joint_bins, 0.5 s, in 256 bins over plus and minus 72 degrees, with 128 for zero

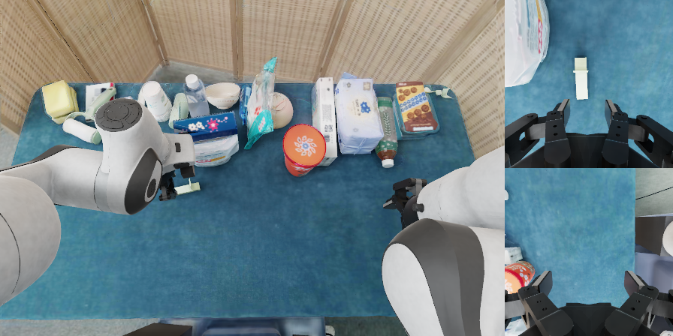R joints 0 -42 -1 -154 1 113 45, 328 -247 304, 1 2 -100, -100 1 -1, 85. L joints 1 2 -6 -147 -1 149 25, 447 210 105, 0 -1 -100, -96 -27 1, 42. Camera 222 1 828, 37 1 -93, 8 -100 2

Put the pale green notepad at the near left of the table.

128 128 128 128 128 128 128 255 128 131 128 129 129 129 126 127
